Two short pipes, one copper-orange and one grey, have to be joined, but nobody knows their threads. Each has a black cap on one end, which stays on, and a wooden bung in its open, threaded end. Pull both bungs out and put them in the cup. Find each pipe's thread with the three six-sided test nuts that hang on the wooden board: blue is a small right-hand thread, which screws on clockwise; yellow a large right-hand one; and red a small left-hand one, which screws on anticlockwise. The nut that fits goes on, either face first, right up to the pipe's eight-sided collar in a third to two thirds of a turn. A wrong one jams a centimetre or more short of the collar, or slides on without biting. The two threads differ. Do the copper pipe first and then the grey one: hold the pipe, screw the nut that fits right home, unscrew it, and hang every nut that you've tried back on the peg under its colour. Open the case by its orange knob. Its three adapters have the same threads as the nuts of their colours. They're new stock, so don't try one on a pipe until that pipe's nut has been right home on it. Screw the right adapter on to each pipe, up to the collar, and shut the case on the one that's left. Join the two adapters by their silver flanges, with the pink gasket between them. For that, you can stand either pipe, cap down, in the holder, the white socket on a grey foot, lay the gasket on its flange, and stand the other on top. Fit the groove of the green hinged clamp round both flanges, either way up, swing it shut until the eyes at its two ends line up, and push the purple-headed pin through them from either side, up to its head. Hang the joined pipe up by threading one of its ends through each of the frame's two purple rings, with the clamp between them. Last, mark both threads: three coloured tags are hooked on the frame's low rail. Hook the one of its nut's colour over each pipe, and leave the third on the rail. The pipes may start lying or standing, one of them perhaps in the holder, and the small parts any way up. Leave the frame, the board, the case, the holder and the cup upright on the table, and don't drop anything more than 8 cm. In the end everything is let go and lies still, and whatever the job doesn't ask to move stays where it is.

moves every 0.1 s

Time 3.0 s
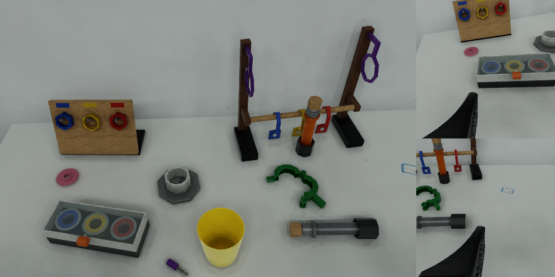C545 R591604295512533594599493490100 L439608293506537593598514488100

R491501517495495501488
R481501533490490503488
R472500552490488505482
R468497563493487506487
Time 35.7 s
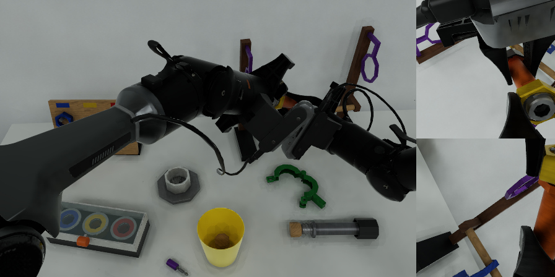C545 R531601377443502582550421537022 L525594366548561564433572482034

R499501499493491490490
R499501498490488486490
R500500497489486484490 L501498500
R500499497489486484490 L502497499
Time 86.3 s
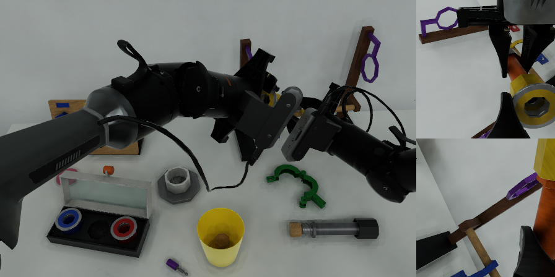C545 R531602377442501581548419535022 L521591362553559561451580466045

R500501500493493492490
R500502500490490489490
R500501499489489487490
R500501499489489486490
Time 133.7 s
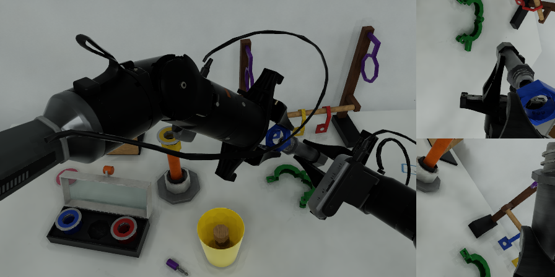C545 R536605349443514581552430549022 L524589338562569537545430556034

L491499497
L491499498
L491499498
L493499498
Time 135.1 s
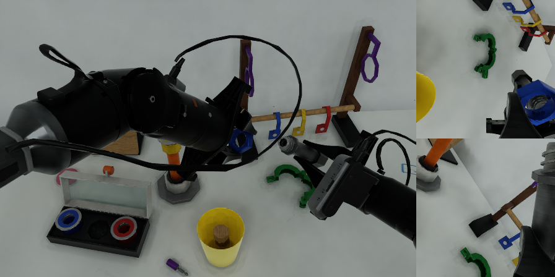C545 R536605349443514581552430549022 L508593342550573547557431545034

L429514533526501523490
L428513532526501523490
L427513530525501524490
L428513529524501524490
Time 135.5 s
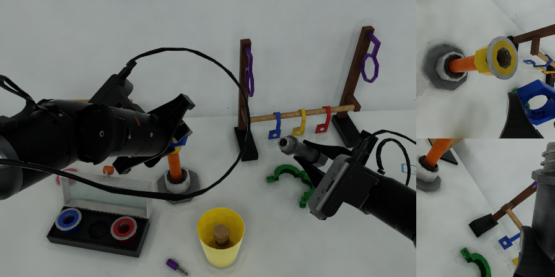C545 R536605349443514581552430549022 L483599351531569565575440528034

L428512529522502525490
L429511529522502525490
L429511530521503526490
L431513531521504526490
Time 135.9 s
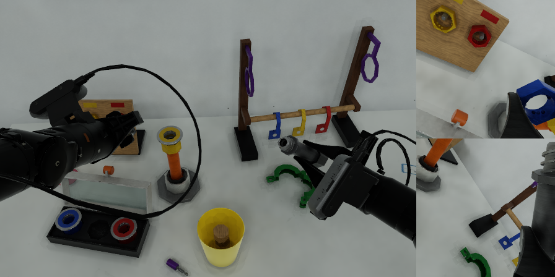C545 R536605349443514581552430549022 L457604359514559579590459514034

L433517534519505526490
L435519537518506525490
L442519537517507522490
L449519535516507520490
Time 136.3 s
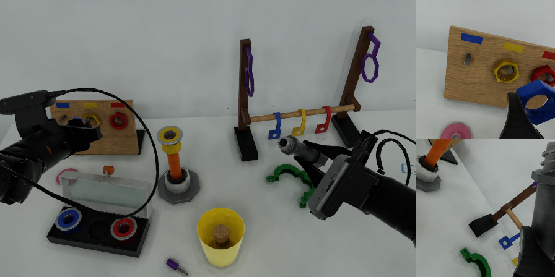C545 R536605349443514581552430549022 L437610369505549587598481505034

L459516531514506516490
L466511529513505513490
L474507525511504509490
L478507521509504507490
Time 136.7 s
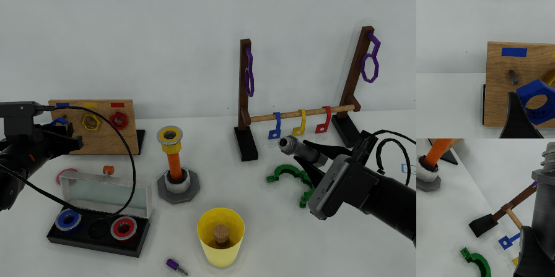C545 R536605349443514581552430549022 L422617377503538592600499497034

L488503514507503504490
L495500509505502502490
L500498506503501500490
L501497506
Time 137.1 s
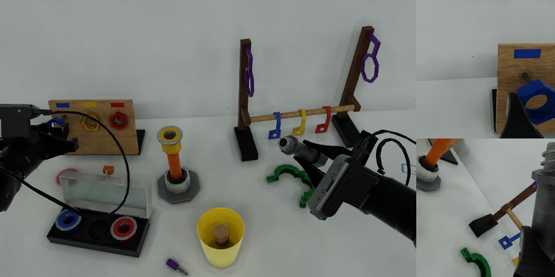C545 R536605349443514581552430549022 L420618379504536593600502495034

L501497505
L501498505
L501499504
L501499502
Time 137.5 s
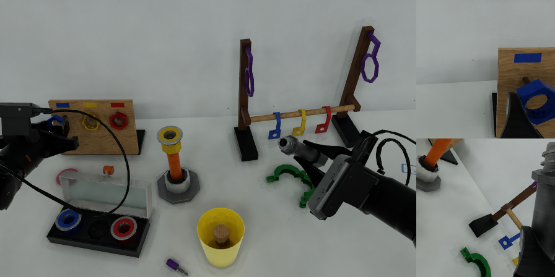C545 R536605349443514581552430549022 L420618380504535594600502495034

hold
hold
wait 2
L503500504500499500490
L505501508500497500490
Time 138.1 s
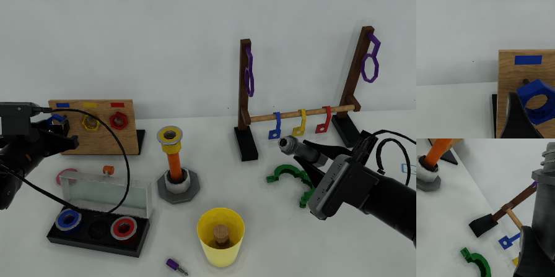C545 R536605349443514581552430549022 L420618381504534594600502496034

L503502507
L503505507
L501506506
L501507506498498501490
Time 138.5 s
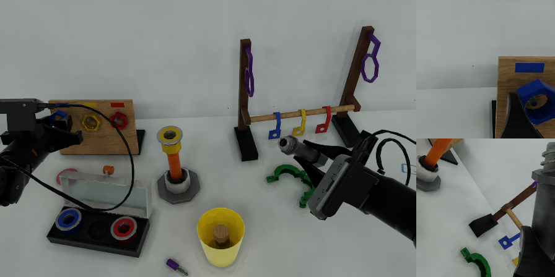C545 R536605349443514581552430549022 L421618384502533594600501498034

L501507506
L501507507
L501508507
L501506504
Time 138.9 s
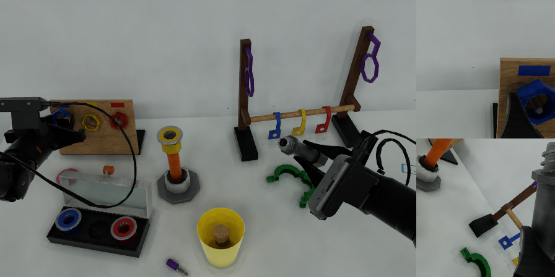C545 R536605349443514581552430549022 L421619386501533594600502499034

L501505501
L501504500
L501503500
L501503500
L501503499
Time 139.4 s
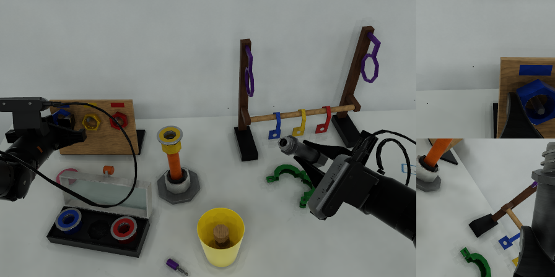C545 R536605349443514581552430549022 L421620386501533594600502499034

L501503499
L501502499
hold
hold
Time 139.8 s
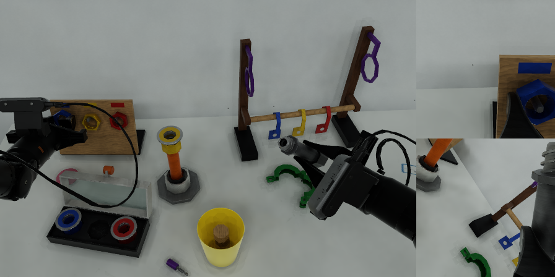C545 R536605349443514581552430549022 L421620386500534594600502499034

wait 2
L500500500500500500514
L500500500500500500513
L500500500500500500511
hold
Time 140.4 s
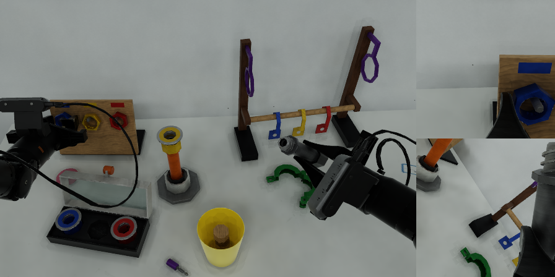C545 R536605349443514581552430549022 L421620386500534594600502499045

hold
hold
L499498490
L498495481
L500494467492495493500
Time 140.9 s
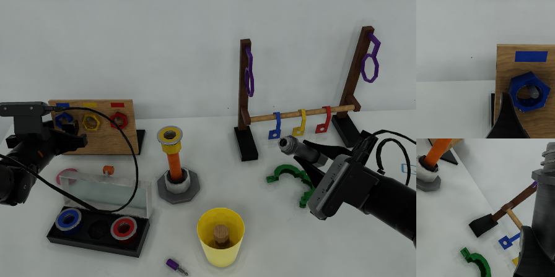C545 R536605349443514581552430549022 L422621382500537593600502499045

L503492459486490486500
L503495452478482478506
L504501448472477473506
L505504444470473472508
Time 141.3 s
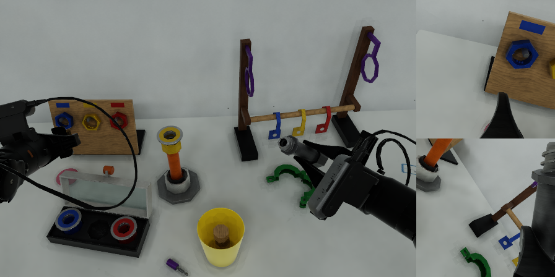C545 R536605349443514581552430549022 L422618368493558581596482521052

L505505441469471472506
L508505441470469474507
L509503442471467474505
L509501449472466477500
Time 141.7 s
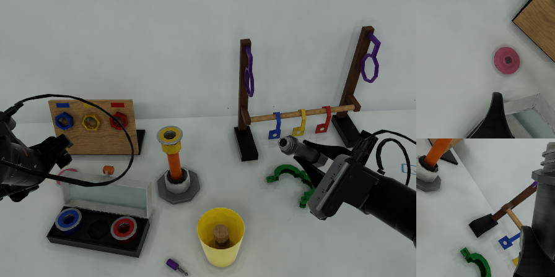C545 R536605349443514581552430549022 L425620349490584553574471560060

L510501453472466479500
L513504462475468481500
L514507470477469484500
L512511480480474487500
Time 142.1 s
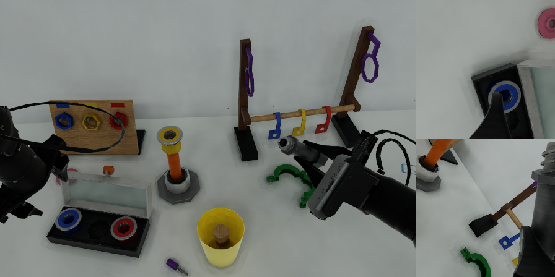C545 R536605349443514581552430549022 L430620337494596526542479588060

L511515486482477489500
L508515491485482492500
L507513495488485494500
L504509497493491497500
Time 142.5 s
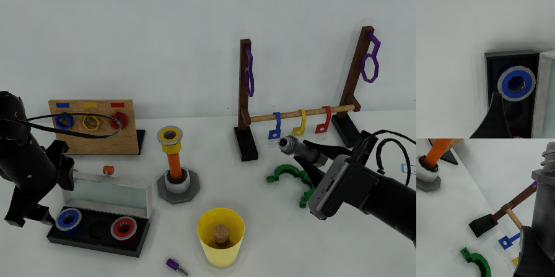C545 R536605349443514581552430549022 L432624335499599512524489596060

L502504498496495499500
L500502498498498500500
hold
L499501498
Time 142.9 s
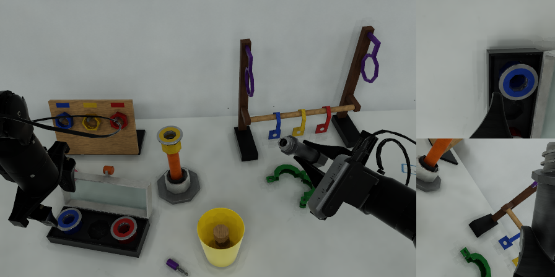C545 R536605349443514581552430549022 L433625335500600510520490597060

L499501498
hold
hold
hold
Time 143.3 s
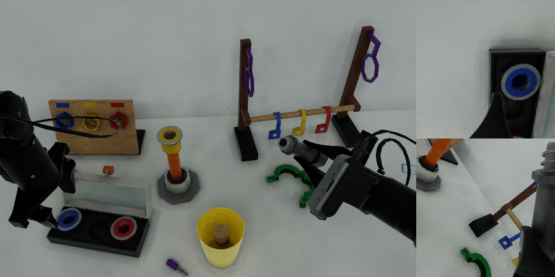C545 R536605349443514581552430549022 L433625335500600509520491598060

hold
hold
L500510501498500500500
L500519501496500500500
L500525501495500500500
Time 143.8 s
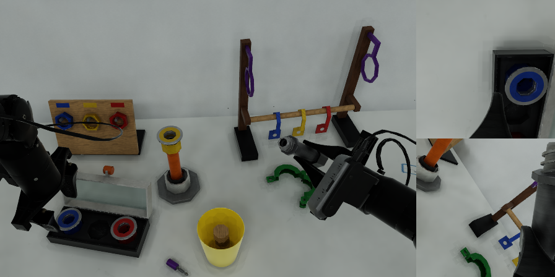C545 R536605349443514581552430549022 L433629334500600504519496598060

L500525502496500499500
L500519503498500500500
L500514504499500500500
L500508504
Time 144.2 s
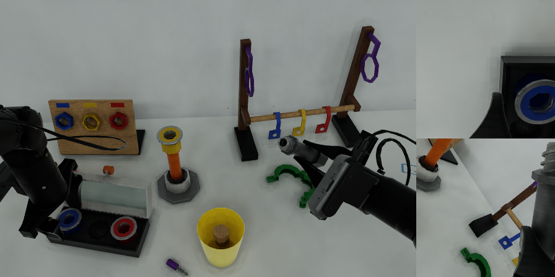C545 R536605349443514581552430549022 L433635334500600499519501598060

L501503504
L501501504
L501500504
L500500504
L500500503502500500494
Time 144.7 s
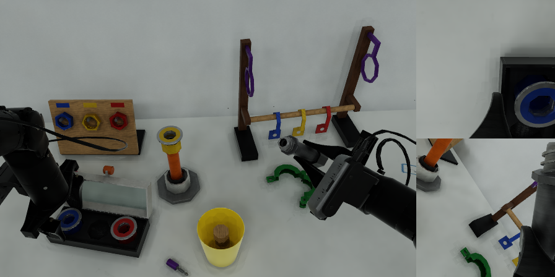C545 R536605349443514581552430549022 L433636334500600499519501598059

L500500503502500500494
hold
hold
hold
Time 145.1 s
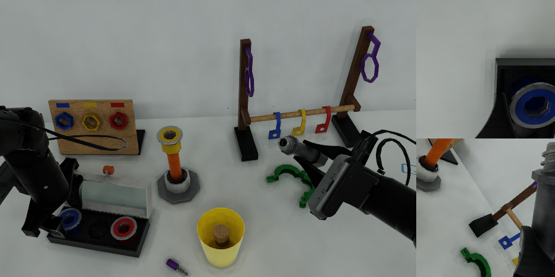C545 R536605349443514581552430549022 L433636335500600501519499598055

hold
L500500498499500500460
L500500499500500500460
L500500499500500500460
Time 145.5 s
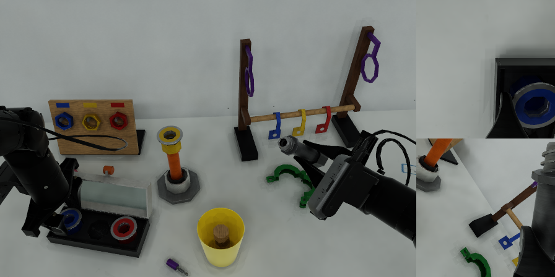C545 R536605349443514581552430549022 L433636335500600501519499598046

L500500499500500500460
L500500499500500500460
hold
L500494498
L500487498501500500490
L499480498502500500490
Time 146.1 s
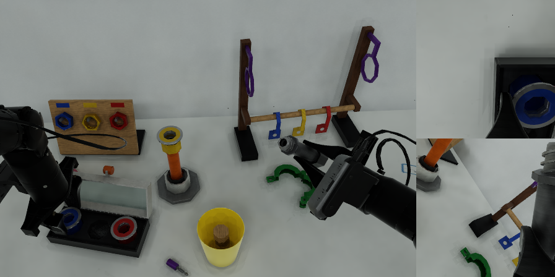C545 R536605349443514581552430549022 L433635335500600502519498598045

L499474498504500500490
L507469497505499498490
L515465496506498497490
L538462494507496492490
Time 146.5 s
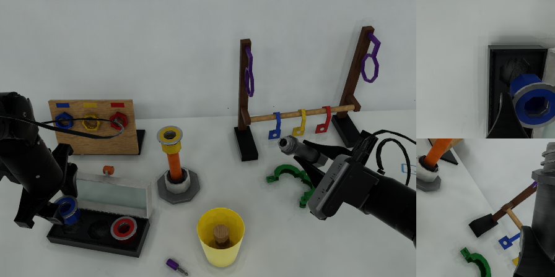C545 R536605349443514581552430549022 L436625335502600509518491598045

L558461493507494487490
L570460493507493484490
L573460494506492482490
L573459496506492481490
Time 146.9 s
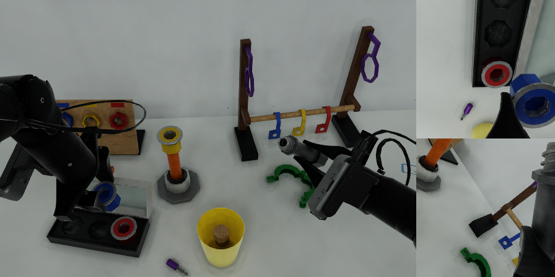C545 R536605349443514581552430549022 L458614333516597517509481598045

L573457499507493480490
L574455500508494479490
L574454501508494479490
L574452503508494478490
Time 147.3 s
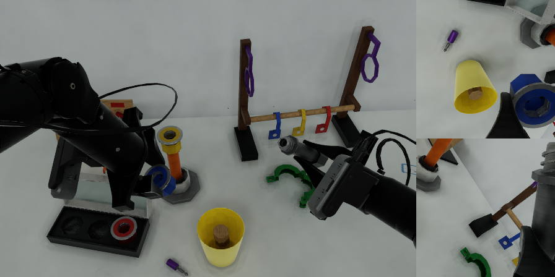C545 R536605349443514581552430549022 L482602332534591524497475597045

L573451503508494478490
L566453503507495478490
L561456503507496479490
L551461503506497482490
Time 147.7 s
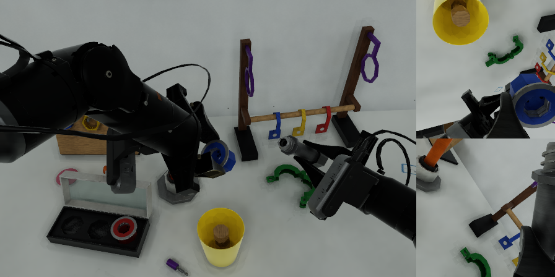C545 R536605349443514581552430549022 L503590333551580532487470595045

L545466503505497485490
L535473504503497488490
L528479504503498490490
L517485504502498493490
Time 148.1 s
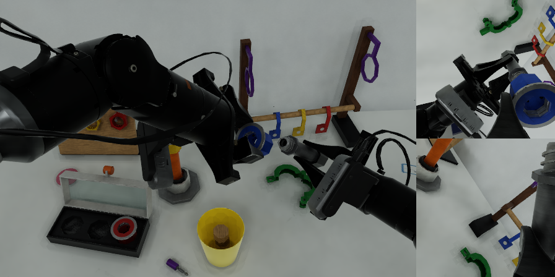C545 R536605349443514581552430549022 L514584333559573536481469593045

L510489504502499495490
L506492504502499497490
L504493504
L504493504
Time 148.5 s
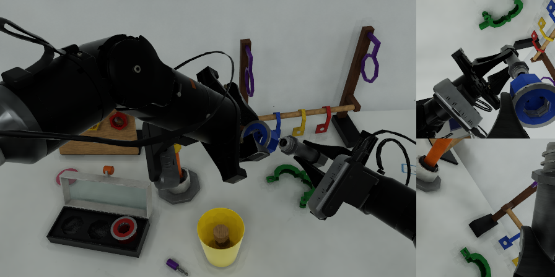C545 R536605349443514581552430549022 L515583333560571536480469593045

L503494504
L503495504
L502496502
L501498501
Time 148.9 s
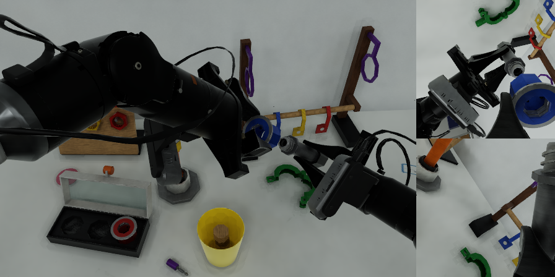C545 R536605349443514581552430549022 L515581334560570538479468592045

hold
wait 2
L505506504
L511512508
L514516509
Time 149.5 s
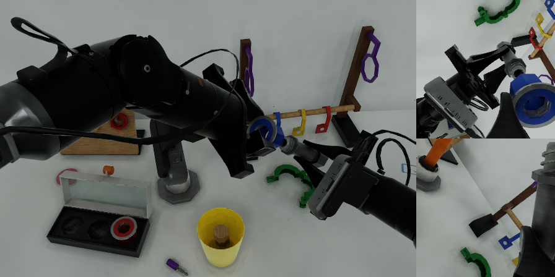C545 R536605349443514581552430549022 L518584335561570538479468592045

L515517510
L511512508
L508508506
L504504503
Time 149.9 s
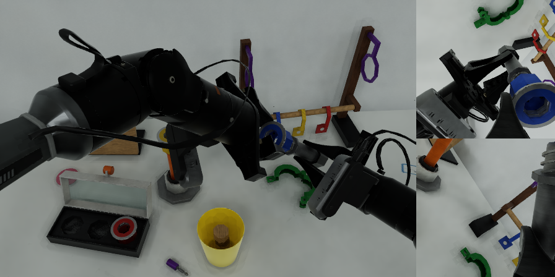C545 R536605349443514581552430549022 L521588338560570538479469593045

L502501501
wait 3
L502502501
L504504502
L505505502
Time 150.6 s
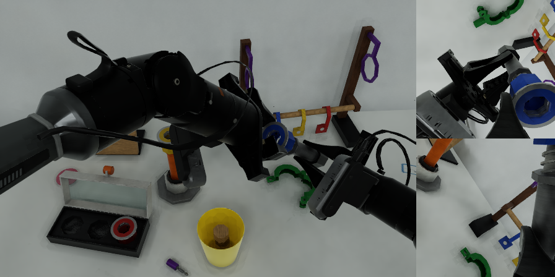C545 R536605349443514581552430549022 L522589338561570538479469593045

L505505502
L503503502
L502502501
hold
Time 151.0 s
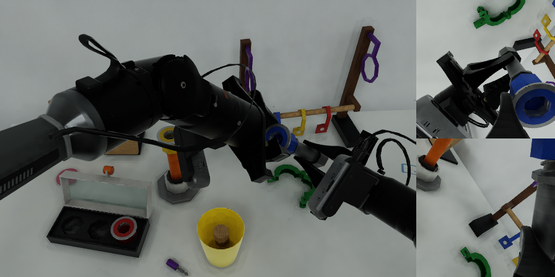C545 R536605349443515581552430549022 L523590339560570538479469593045

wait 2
L501500501507508505490
L502500502514515509490
L503500501525527515490
L502499501533535520490
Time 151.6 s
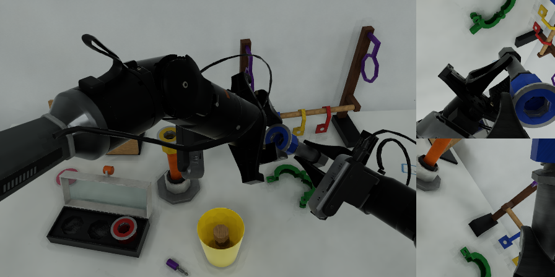C545 R536605349443515581552430549022 L523591339560570537501452588045

L502500501538541523490
L502500501540542524490
L502500501540543524490
L502500500540543524490
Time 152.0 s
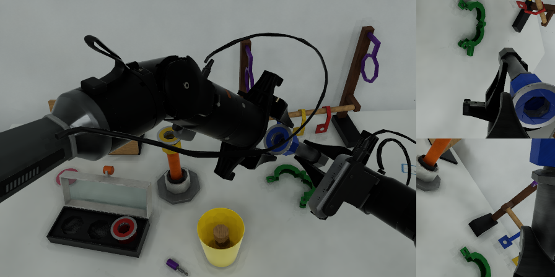C545 R536605349444515581552430549022 L524591339561570537552429548045

L502500501540543524490
L501501501540542524490
L501501501540542524490
L501501501540542524490
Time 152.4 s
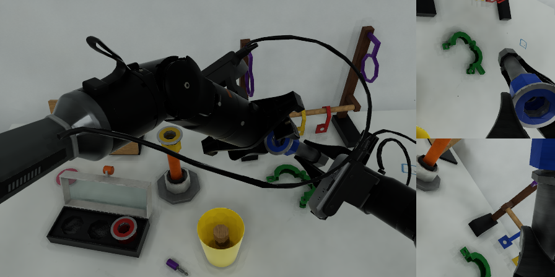C545 R536605349444515581552430549022 L524591340561570537578440484045

L501502500540542524490
L501502500540542524490
L501502501540542524490
L501502501540543525490
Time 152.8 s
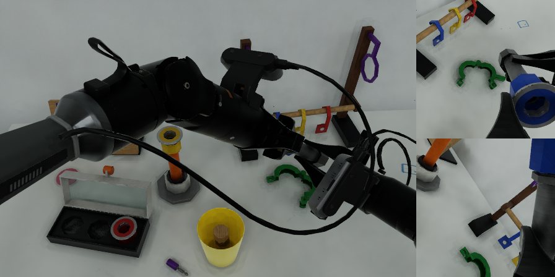C545 R536605349444514581552430549022 L525591340561570537570475433045

L500502501539543525490
L500503500539542525490
L500503501538542524490
L500502501538541524490
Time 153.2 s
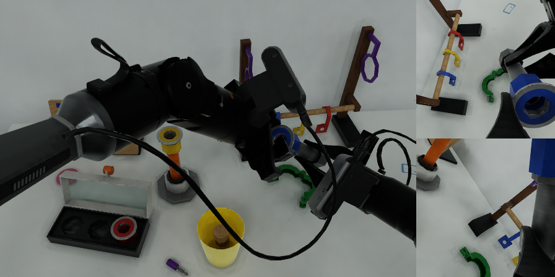C545 R536605349444515581552430549022 L525592340561570537527525407045

L500502501535538522490
L500502501533536520490
L500500500500500500490
R498501499 L500500500500500500490
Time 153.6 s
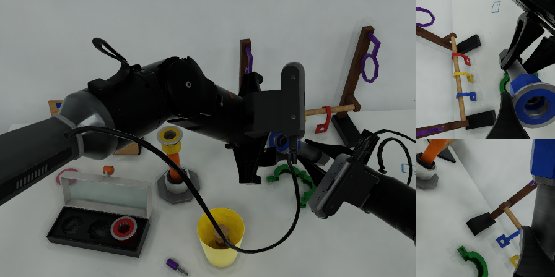C545 R536605349444514582552429548022 L525592340561570536492551414045

R498501498 L500500500497497499490
L500500500498498499490
L500499500498498498490
L499499501498497498490
L498499501498497499490
L498499501498497499521
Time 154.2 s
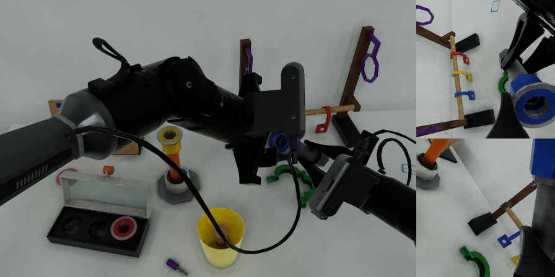C545 R536605349444515581552430549022 L525592340561571536493550414047

L499499501498497498521
L499499501498497498517
R503499502
R504500503 L498500499
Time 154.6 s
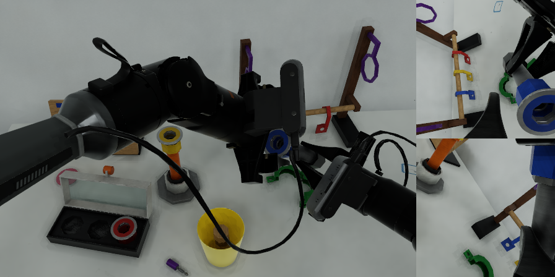C545 R535605348442515580552430550022 L525592340561570537496550413065

R504500503
R503500502
R502500502 L493494495
R502500502 L487487491
